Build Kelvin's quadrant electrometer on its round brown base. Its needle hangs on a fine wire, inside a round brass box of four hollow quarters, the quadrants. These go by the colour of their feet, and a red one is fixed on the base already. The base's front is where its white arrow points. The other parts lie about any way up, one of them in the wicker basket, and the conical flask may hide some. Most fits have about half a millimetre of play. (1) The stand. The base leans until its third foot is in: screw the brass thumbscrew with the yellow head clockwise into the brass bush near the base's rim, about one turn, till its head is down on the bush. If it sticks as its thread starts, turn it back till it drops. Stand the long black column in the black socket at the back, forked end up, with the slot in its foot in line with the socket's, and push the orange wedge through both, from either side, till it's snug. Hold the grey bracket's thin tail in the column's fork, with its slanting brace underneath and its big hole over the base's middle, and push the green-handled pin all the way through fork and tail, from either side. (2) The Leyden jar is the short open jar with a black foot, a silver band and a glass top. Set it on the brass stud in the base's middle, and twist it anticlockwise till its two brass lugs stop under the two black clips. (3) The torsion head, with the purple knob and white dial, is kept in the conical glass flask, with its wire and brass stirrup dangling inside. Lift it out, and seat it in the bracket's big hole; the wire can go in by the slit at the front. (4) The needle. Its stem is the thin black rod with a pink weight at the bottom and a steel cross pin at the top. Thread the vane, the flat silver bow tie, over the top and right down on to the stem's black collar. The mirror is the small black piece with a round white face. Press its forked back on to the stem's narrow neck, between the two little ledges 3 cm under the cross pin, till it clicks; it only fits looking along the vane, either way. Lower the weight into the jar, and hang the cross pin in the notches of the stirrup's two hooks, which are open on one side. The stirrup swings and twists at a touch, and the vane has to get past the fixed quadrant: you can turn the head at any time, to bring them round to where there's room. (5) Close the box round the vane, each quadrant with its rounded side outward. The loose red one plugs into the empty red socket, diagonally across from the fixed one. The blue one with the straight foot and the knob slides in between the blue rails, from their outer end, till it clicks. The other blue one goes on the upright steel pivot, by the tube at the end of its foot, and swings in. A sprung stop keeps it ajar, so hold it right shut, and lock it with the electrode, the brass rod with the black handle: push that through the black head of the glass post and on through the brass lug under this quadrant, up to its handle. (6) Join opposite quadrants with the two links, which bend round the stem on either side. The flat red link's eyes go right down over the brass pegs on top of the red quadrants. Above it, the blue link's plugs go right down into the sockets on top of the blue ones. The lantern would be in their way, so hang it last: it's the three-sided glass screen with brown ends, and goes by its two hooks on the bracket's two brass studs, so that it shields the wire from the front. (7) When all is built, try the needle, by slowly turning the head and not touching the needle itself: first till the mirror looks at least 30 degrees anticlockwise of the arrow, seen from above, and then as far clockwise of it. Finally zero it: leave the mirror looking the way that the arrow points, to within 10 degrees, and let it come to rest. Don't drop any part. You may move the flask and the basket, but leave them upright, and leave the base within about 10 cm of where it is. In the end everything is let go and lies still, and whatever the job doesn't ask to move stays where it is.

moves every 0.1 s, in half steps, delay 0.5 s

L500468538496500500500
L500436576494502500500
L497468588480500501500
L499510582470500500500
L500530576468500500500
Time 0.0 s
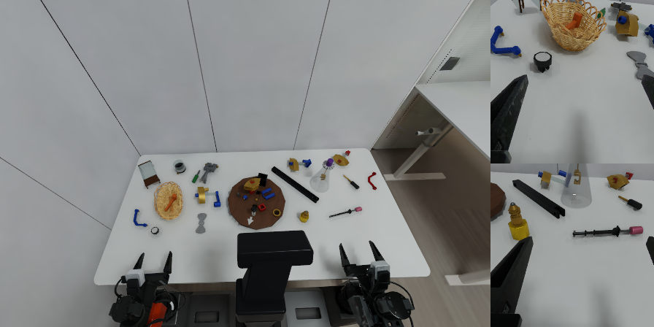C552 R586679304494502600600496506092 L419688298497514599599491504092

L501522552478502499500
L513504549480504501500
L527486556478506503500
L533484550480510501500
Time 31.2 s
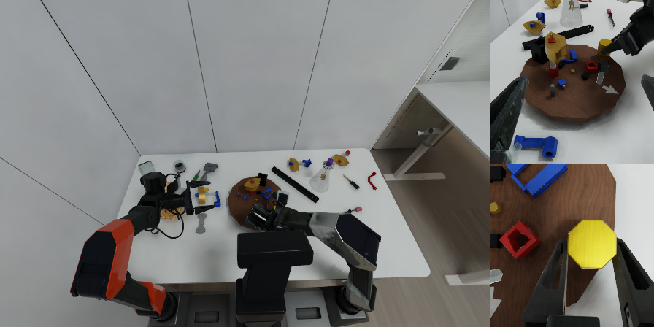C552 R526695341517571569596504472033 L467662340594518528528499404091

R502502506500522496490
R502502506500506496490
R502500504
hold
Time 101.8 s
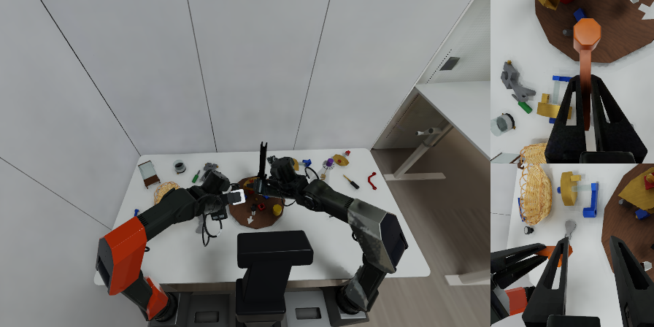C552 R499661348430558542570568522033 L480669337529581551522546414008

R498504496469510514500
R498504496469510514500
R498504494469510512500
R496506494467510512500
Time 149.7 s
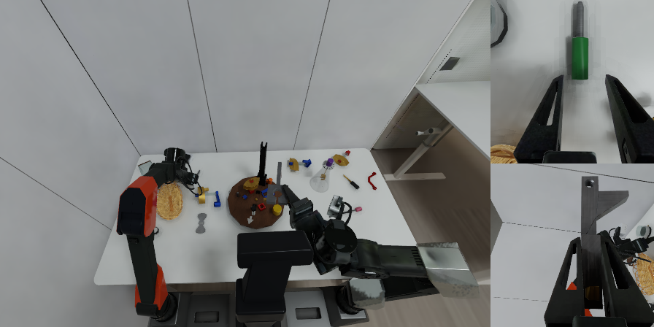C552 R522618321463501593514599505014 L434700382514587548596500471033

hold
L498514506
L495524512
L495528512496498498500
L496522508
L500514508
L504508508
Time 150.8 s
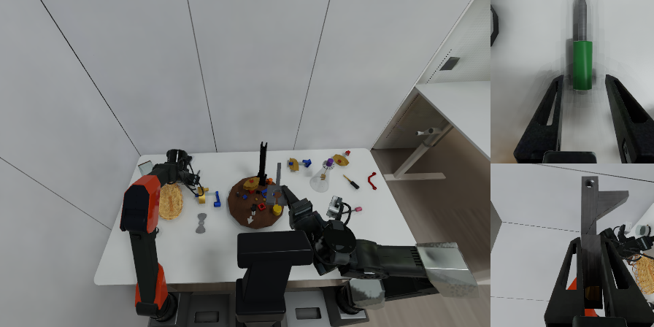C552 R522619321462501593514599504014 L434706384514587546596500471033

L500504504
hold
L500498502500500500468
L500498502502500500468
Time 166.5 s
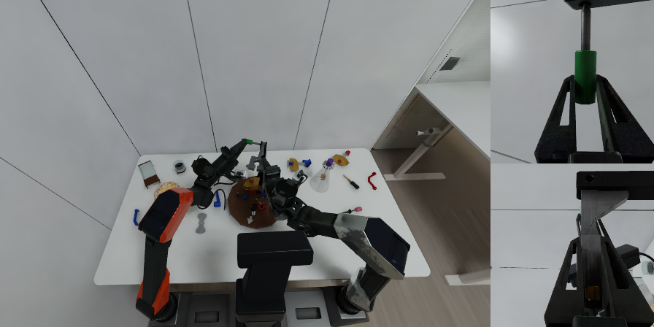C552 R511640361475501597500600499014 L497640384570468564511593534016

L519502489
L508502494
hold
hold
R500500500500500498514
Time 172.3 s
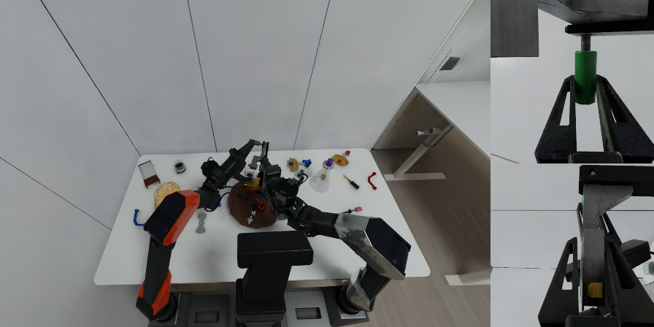C552 R512639361475500597500600500019 L504640382567468567510593535016

L504504502
L506504504
L508504506
L506500504
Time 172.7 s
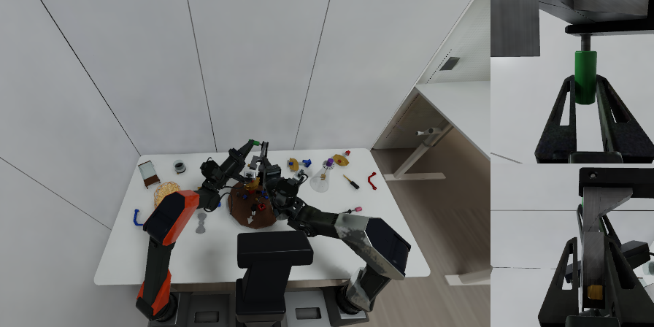C552 R512639361475500597500600500019 L503640382567468567510593535016

L504496504
L504496500
L504496496
L504496492
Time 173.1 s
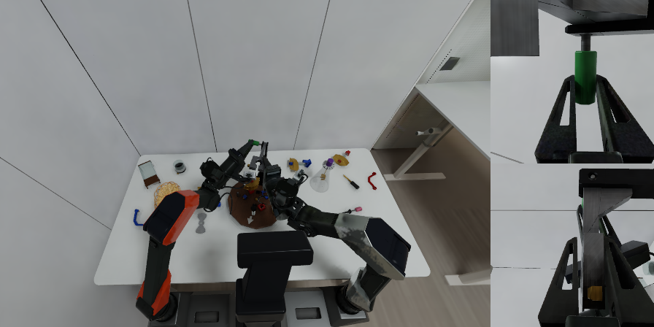C552 R512639361475500597500600500019 L503640382567467567510593536016

L503498490
L504502492
L508506494
L514504495
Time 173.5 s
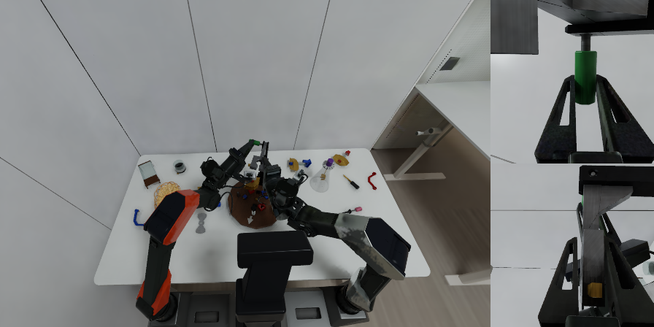C552 R512639361475500597500600500019 L504640382567468567510593535016

L520504495
L524502495
L528502494
L524502493
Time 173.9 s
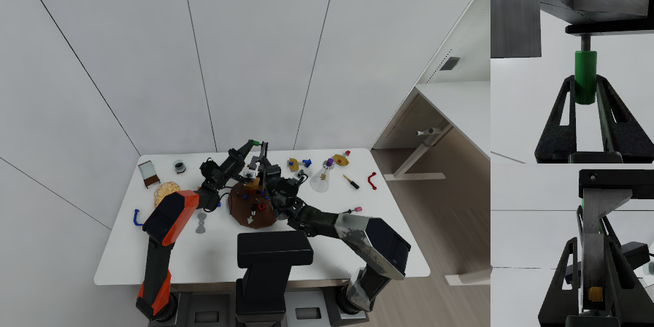C552 R512639361475500597500600500019 L503640382566468567509593535016

L521502491
L521502491498506500490
L519502491
L519502491500506502490
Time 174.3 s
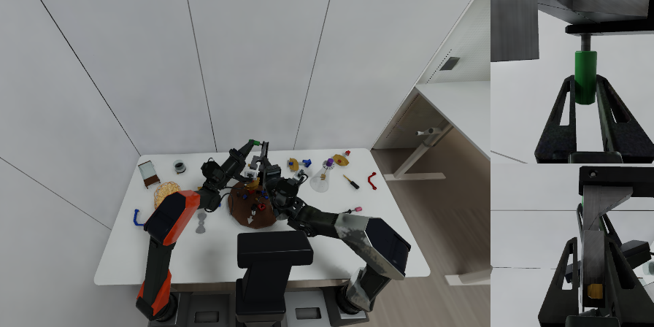C552 R512639361475500597500600500019 L504640382566467568509593535016

L519502491500506502490
L519502491498506500490
L519502491498506500490
L519502491500506502490
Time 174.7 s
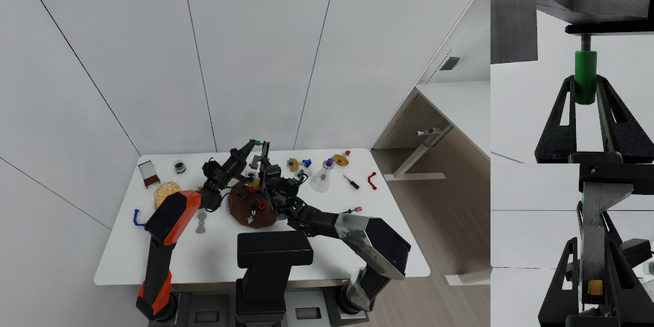C552 R512639361475500597500600500019 L504640382565467568509593535016

L519502491500506502490
L519502491498506500490
L519502491498506500490
L519502491500506502490
R500500502500500500507 L506500496500502500490
R498502502500500502507 L494498502500500498490
R502502494 L494498502500500498514
R505502484500500498500 L498498502500500500512
R506500472 L490502493500500500509
R510494465 L481506487
R510492467 L473508482
R507490474 L473502482
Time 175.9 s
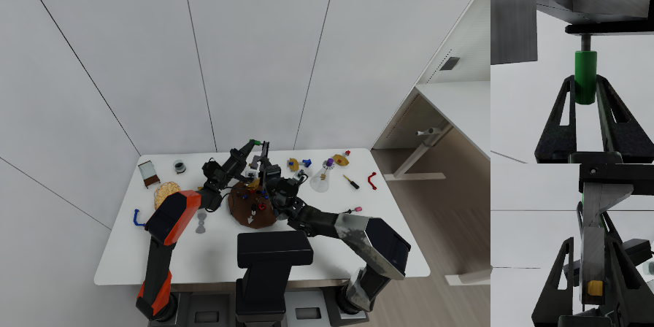C552 R512639361475500597500600500025 L504640382565467568510593535017

R505490480 L475500485
R505494484 L479500489
R505494486 L480498491
R505494486 L480498493
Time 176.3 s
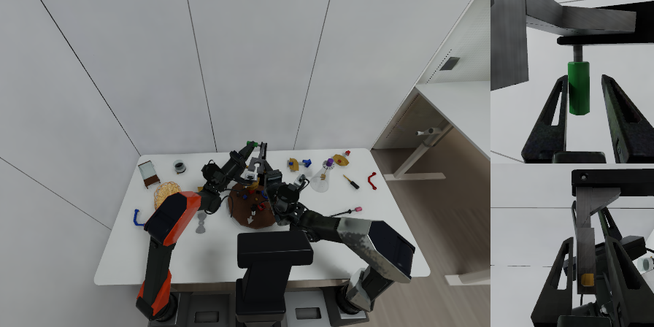C552 R513641356475501597501600499025 L504641380566467568510593535026

R503494486 L478498493
R503496486 L478498491
R502496492 L484496495
R502496496 L488494499
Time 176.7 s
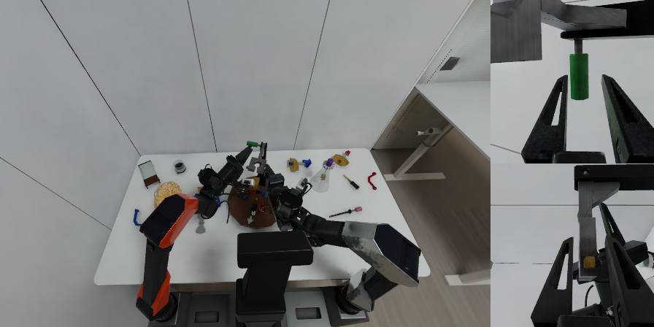C552 R513640353474501597500600499025 L501643377566468568510593535026

R502496498 L490492501
R500496498 L490492501
L490492503
L490494503
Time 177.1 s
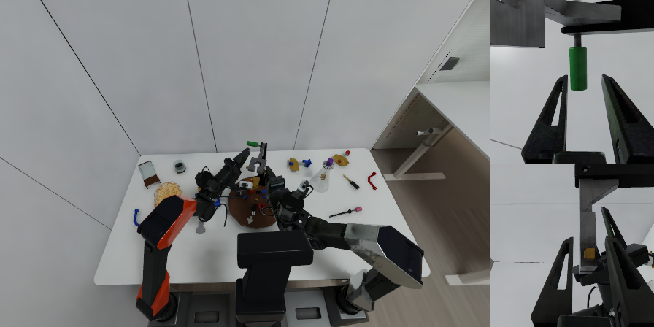C552 R514640351474501597500600499025 L499644375566468568510593535026

L494494502
L498496500
hold
hold
hold
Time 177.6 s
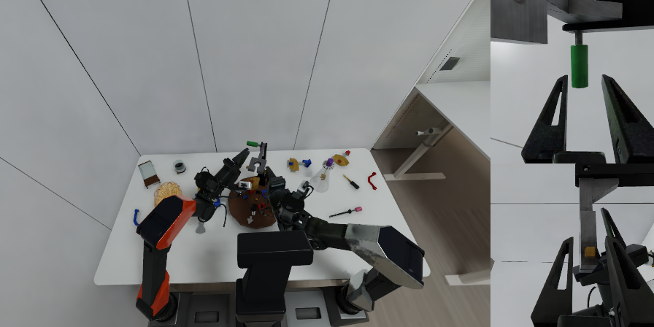C552 R514640351474501597500600499025 L498644375566467568510593535026

L485498513500512504474
L471498524500522508474
L474492541502516508487
L494488540502512506500
L506494528500510504500
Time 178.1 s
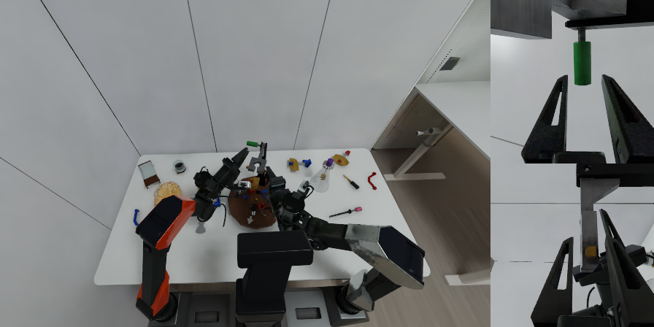C552 R514640351474501597500600499025 L498643375566467568510593535026

L513500515
L516502505
L516506501
L518506497
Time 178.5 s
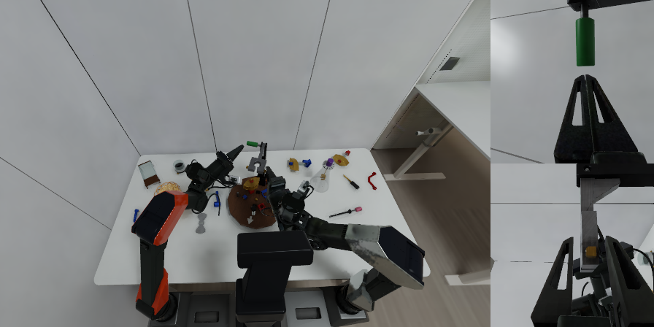C552 R514640351474501597500600499025 L494641379575470559510593535000

L518508497
L516508497
L518508497
L522508495
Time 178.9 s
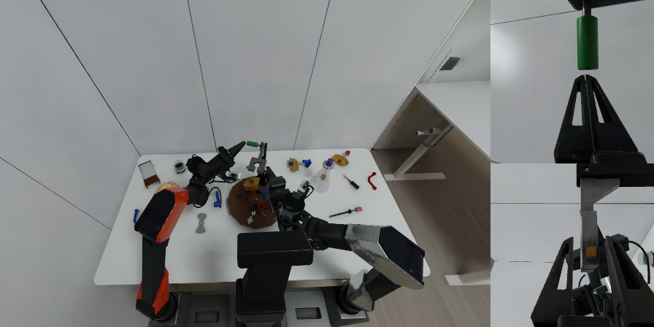C552 R514640351474501597500600499025 L496640381577470556511593535000

L522508493
L520510493500506504500
L521510491500506504500
L521510491500506502500
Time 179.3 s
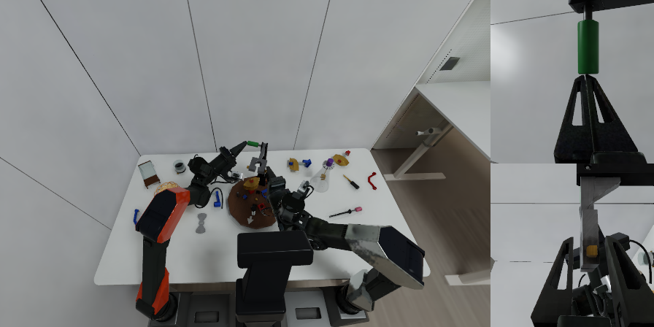C552 R514640351474501597500600499025 L497640381576470558511593535000

L521510491498506502500
L521510491498506502500
L519510491498506502500
L519510491498506502500
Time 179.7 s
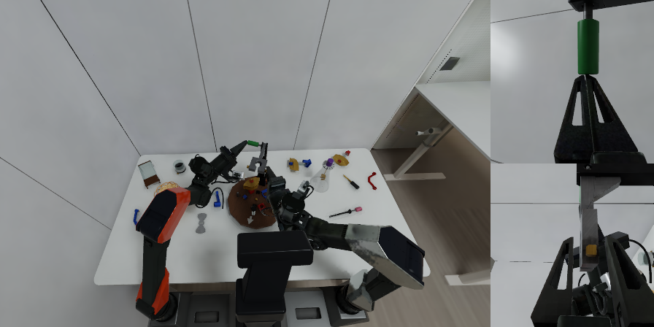C552 R514640351474501597500600499025 L497640382575470559510593536000

L519510491498506502500
L517510491498506502500
L517510491498506502500
L517510491498506502500
L517510491498506502500
L517508491500506502500
L517508491500506502500
L517510491498506502500
L517510491498506502500
L504508494498506502500
L490506497498506502500
L480506501
L469504508
L462502506
L462500502502494498500
L462496500502492498500
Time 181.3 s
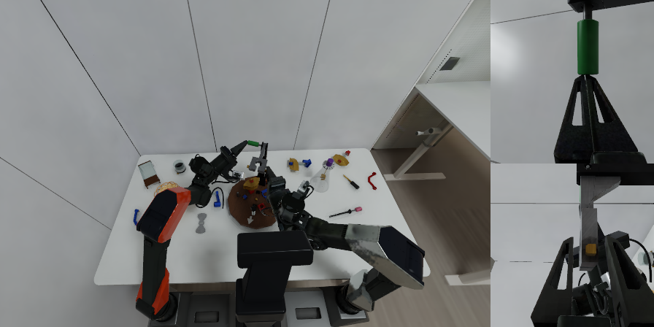C552 R514640351474501597500600499025 L498640382576470557510593536000

L466492500502492498500
L466492500502492498500
L466494500502494498500
L466494500502494498500
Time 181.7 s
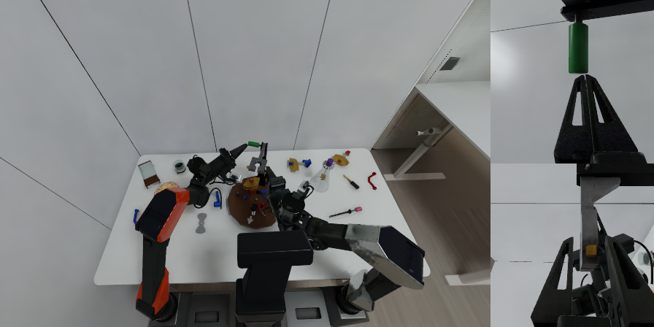C552 R514640351474501597500600499025 L497642380580472554510594534000

L470492504502492498500
L476490507502492496500
L477488509502492496500
L479490509502494498500
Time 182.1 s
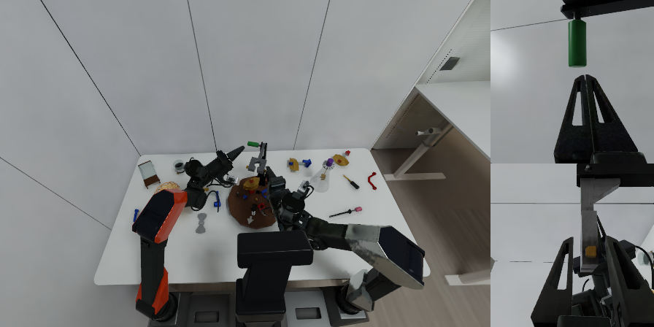C552 R514640351474501597500600499025 L494643378580472554510594534000

L479492509502494498500
L479490511502492498500
L486492507
L492494502
